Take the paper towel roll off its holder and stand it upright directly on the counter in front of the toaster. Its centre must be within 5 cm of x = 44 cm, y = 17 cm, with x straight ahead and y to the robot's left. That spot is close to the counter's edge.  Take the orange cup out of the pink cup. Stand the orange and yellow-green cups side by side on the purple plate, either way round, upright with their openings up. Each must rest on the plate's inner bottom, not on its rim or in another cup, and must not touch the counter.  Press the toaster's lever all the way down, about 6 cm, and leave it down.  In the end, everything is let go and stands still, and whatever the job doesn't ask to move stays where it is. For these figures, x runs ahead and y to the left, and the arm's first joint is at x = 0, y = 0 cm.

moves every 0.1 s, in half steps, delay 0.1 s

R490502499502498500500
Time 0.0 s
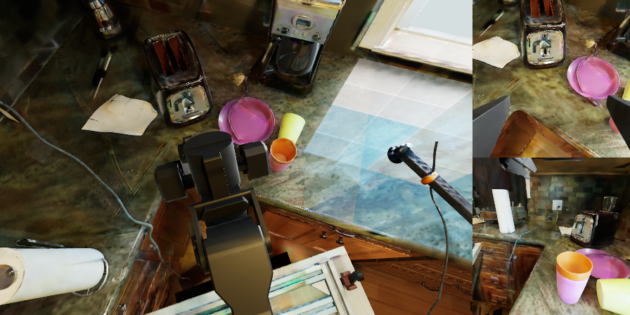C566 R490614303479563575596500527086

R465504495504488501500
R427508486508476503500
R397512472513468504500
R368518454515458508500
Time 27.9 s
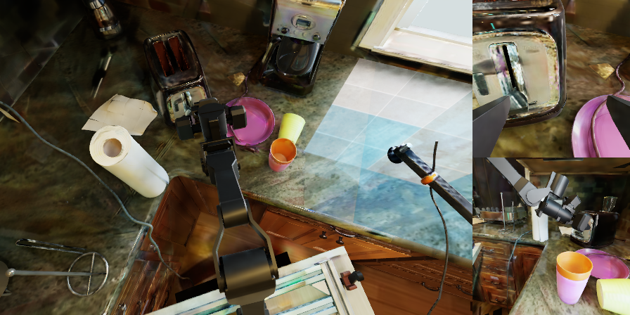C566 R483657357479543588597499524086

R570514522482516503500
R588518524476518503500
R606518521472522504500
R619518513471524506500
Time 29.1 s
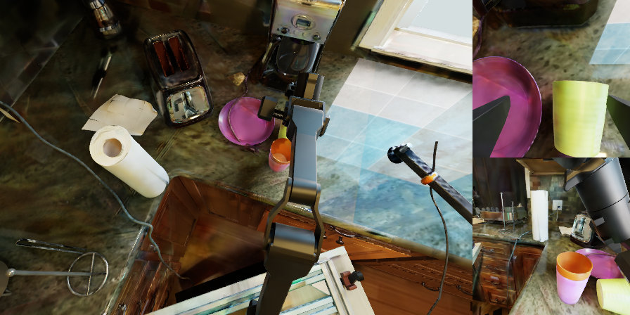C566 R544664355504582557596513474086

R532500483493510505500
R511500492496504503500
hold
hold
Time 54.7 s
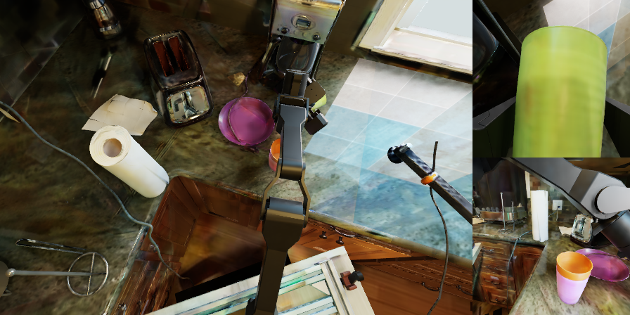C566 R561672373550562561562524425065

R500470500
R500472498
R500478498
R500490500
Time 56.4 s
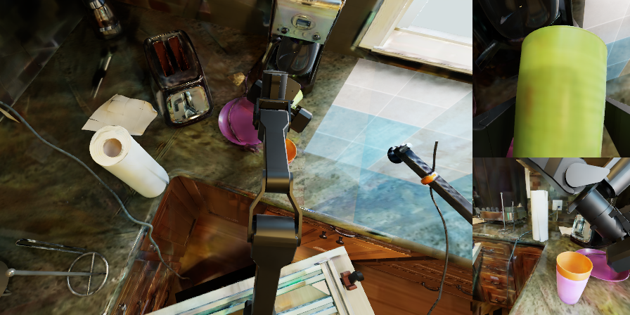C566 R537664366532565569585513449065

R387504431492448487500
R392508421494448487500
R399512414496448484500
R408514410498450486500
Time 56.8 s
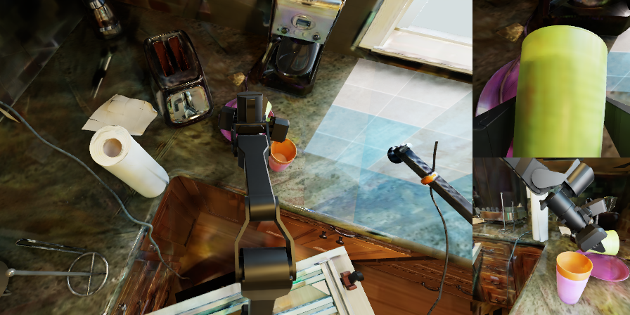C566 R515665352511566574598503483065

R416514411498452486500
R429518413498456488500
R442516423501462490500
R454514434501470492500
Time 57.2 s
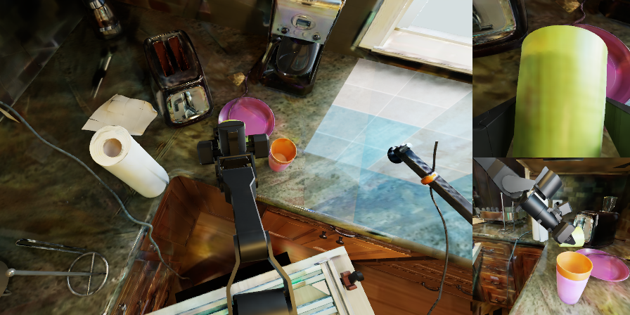C566 R499667335493567574599494515065

R467510450501478494500
R482506470501488496500
R492502489502494498500
hold
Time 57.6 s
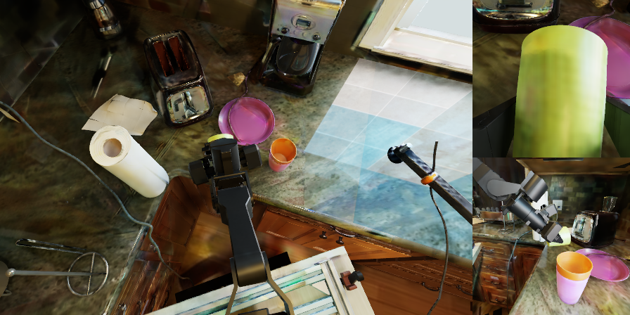C566 R494669326485567573596490528065

hold
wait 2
R500512500
R500524500
R500528498
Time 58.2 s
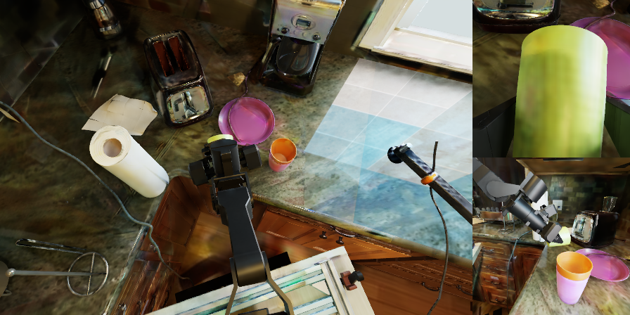C566 R494670326485566574595490528065

R500526498
R500522500
R502520500
R500518498
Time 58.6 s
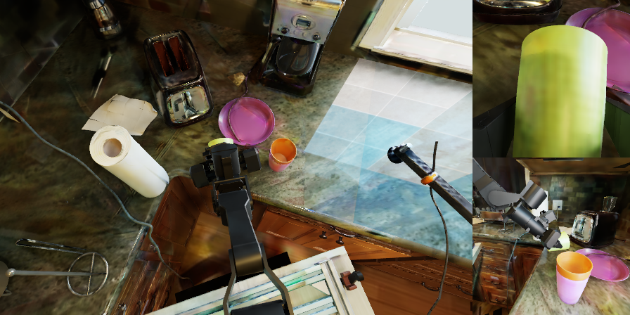C566 R494675326485566574595490528065

R500518500
R500510500
R500510500
R500510500
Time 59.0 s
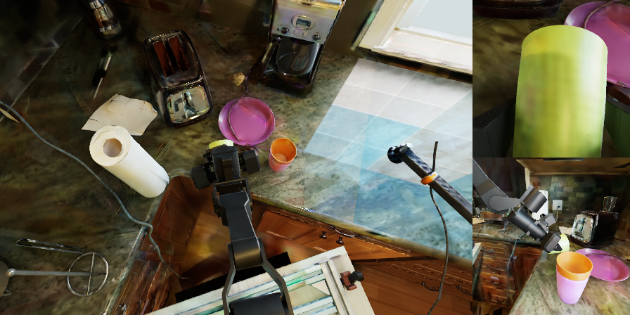C566 R494677326485566574595490528065

R500512500
R500512500
R500512500
R500510500
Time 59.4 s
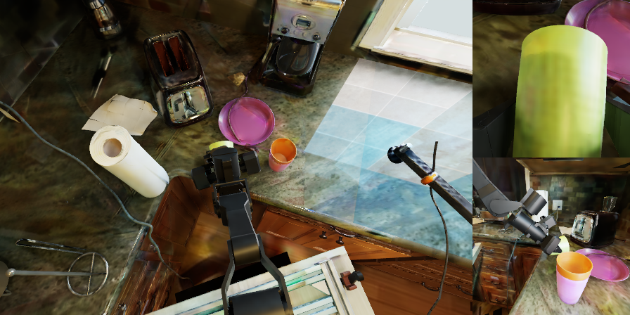C566 R494679326485566574595490528065

R500510498
R500510500
R500512500
R500510498
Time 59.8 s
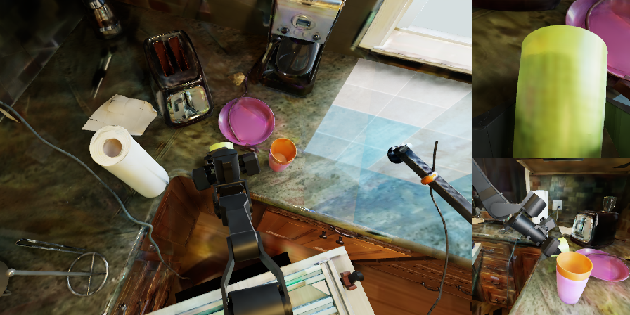C566 R494681326485566574595490528065

R500510498
R500510500
R502512500
R500508500
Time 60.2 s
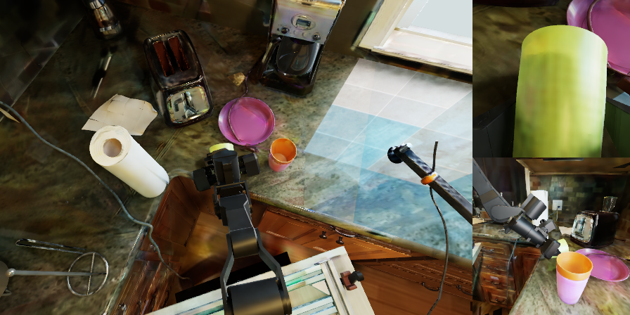C566 R494683326485566574595490528065

R500506498
R500504498
hold
hold
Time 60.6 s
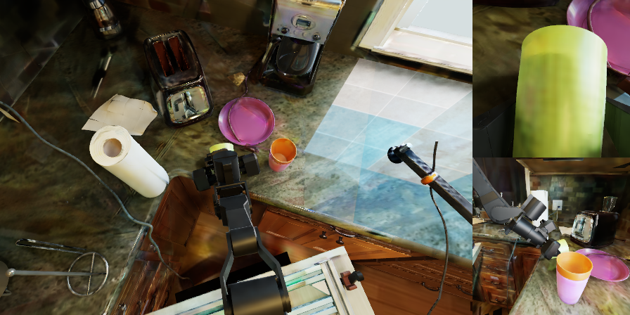C566 R494683326485566574595490528065

R500504498
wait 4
R502500500498500500522
R500500500496500501522
R498500502484502498513
R499496506473504496500
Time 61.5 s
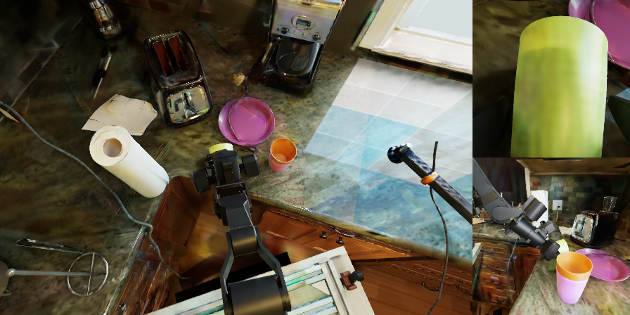C566 R494684326485568571595491529088

R501494508465506495500
R499494506463506495500
R499494506463506495500
R499494506463506495500
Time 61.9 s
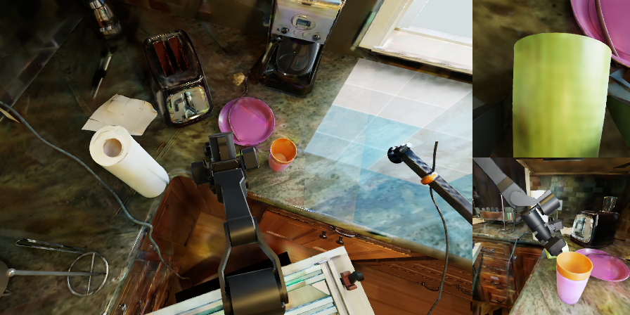C566 R493684327490584553596494527086

R501494506463506495500
R501494506463504495500
R501496504461504494500
R499494504461506496500
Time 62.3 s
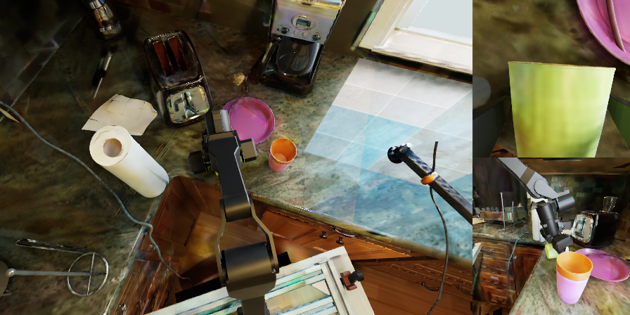C566 R493684328495595530597497525086

R499494506463506495500
R501492506463506495500
R501492504465506495500
R500494502467504497500
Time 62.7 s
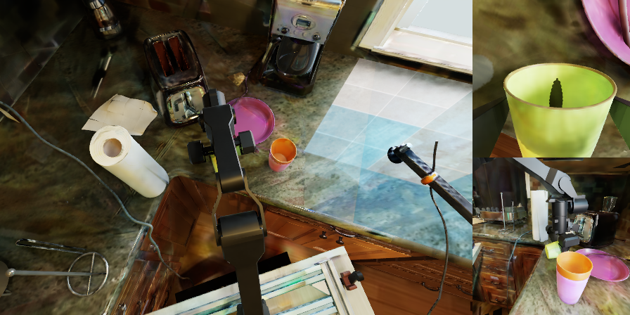C566 R493683329499600504598500522086

R500496502482502499500
R500496500494502499500
hold
hold
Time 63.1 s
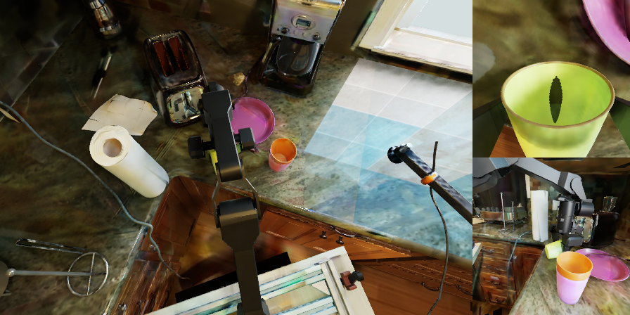C566 R493683329500600492598501520086

hold
hold
hold
hold
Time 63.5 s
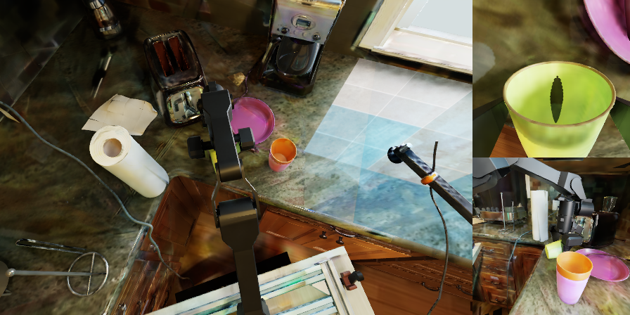C566 R493683329500600492598501520086

hold
R500500500500500500495
R500500500500500500495
R500500500500500500492
R500500500500500500492
R500500500500500500495
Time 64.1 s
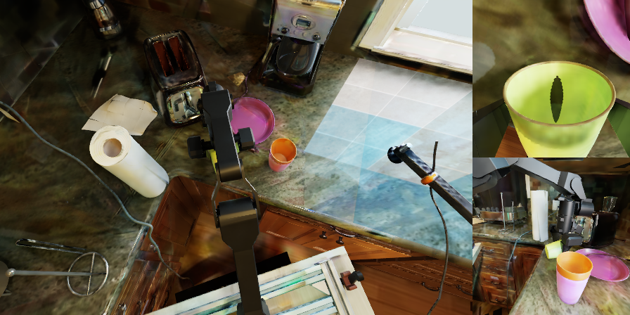C566 R493683329500600492598501520075

R500500500500500500492
R500500500500500500492
R500500500500500500492
R500500500500500500494
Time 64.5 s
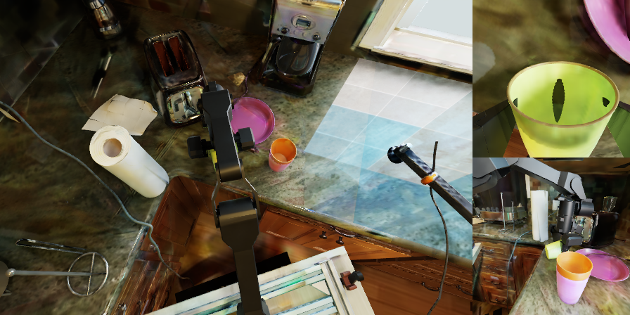C566 R493683329500600492598501520069

R500500500500500500495
R500500500500500500495
R500500500500500500506
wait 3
R500488502512500498500
R500476502522502499500
R501474504522502499500
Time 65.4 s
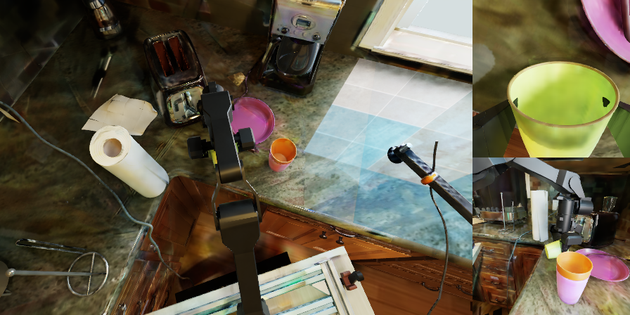C566 R493681329501600497598500520068

R500476502526502498500
R501474504534502499500
R499474504538504499500
R499476504536504499500
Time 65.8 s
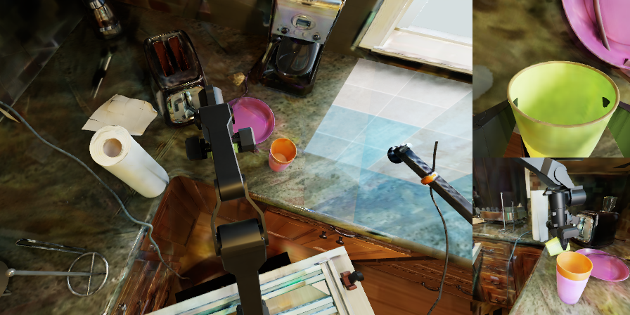C566 R493676330502598517598495518068

R501476504538506499500
R500478502538506499500
R500478502536506499500
R501478504536506501500
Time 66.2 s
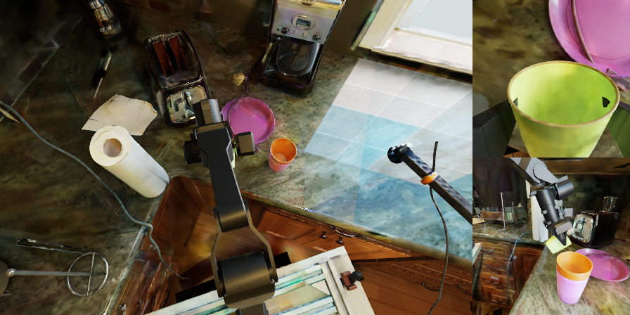C566 R493671330504591542599490512068

R501480504536506501500
R498480502536508501500
R500478502536508501500
R500478502536508501500
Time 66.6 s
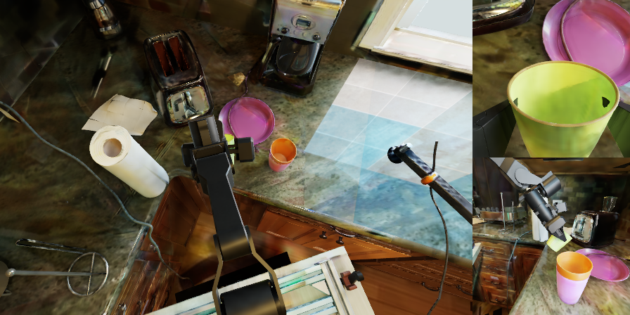C566 R493667331506577563599488504068

R500480500533506501500
R500482500531506502500
R500490500518504501500
R500496500506502499500
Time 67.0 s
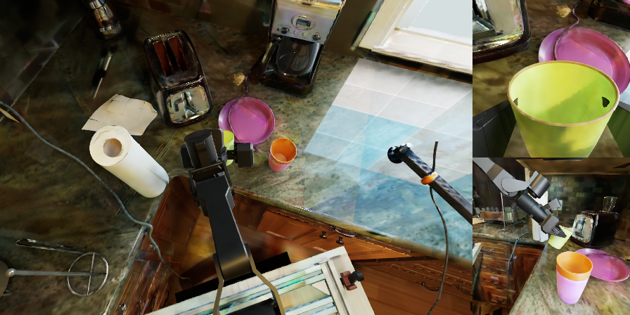C566 R493664332509562578599488498068

hold
hold
hold
hold
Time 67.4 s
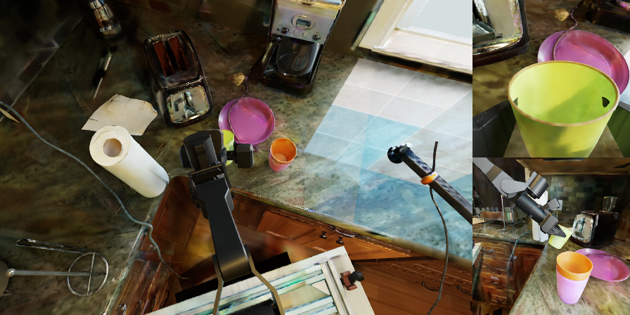C566 R493663332510561579599488497068

hold
R501500510502500502500
R505500534508502503500
R509498563516506502500
R515500589523508503500
R523504604527510504500
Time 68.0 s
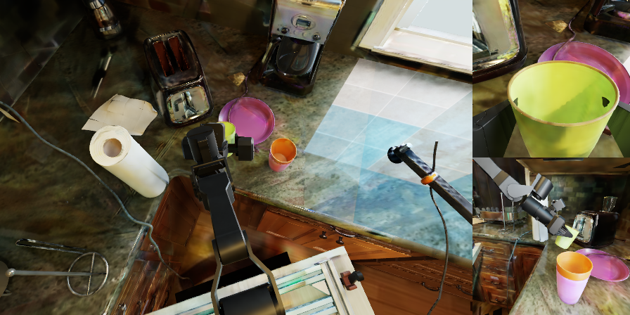C566 R494663340511555583599490494068

R532508613531512506500
R540512609533512505500
R547518598533512503500
R548520582531512502500
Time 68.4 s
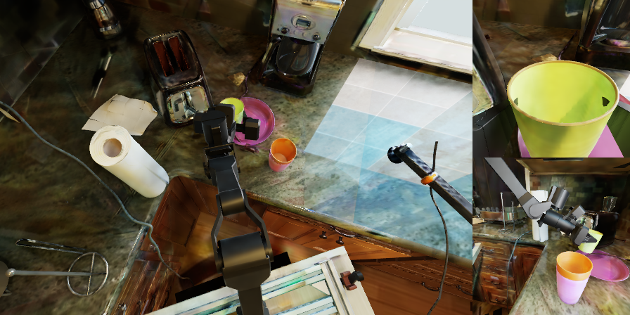C566 R501666362516536592599496484068

R544520564526510500500
R537520543520508499500
R522514523512506500500
R507504509
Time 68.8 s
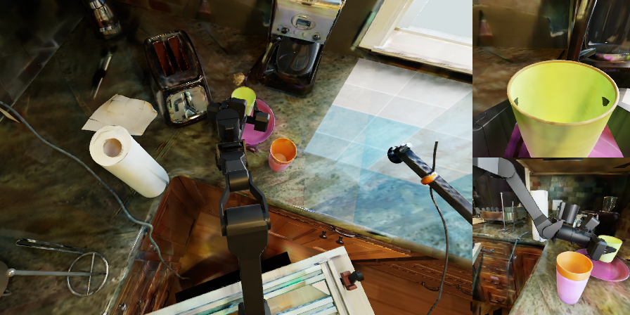C566 R510670374523521595597499477068

hold
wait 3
R500504500
R500510500
R500510500
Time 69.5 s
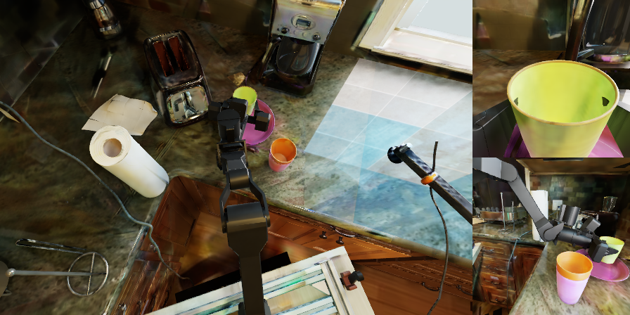C566 R510670374523519595597500476068

R500510500
R500510500
R500510500
R500510500
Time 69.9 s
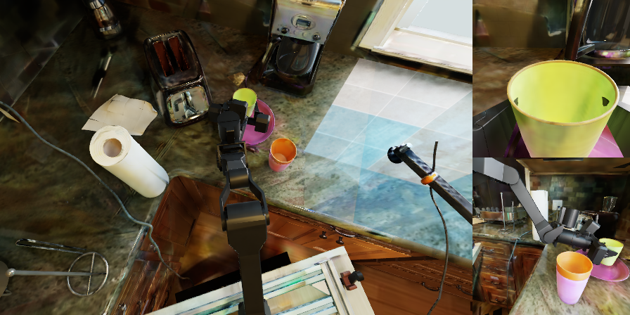C566 R510672374523520595597500476068

R500508500
R500510500
R500510500
R500506500
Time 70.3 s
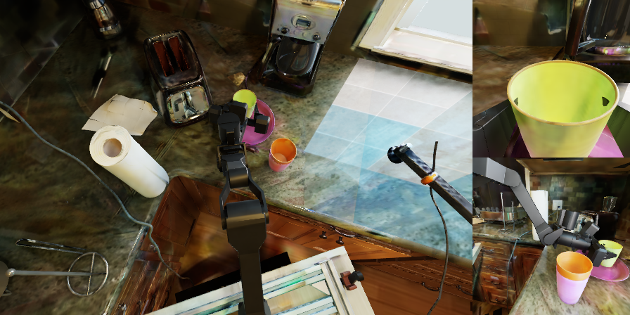C566 R510674374523519595597500476068

hold
R500504500
R500504500
hold
R500502498498500500518
R500502498498500500518
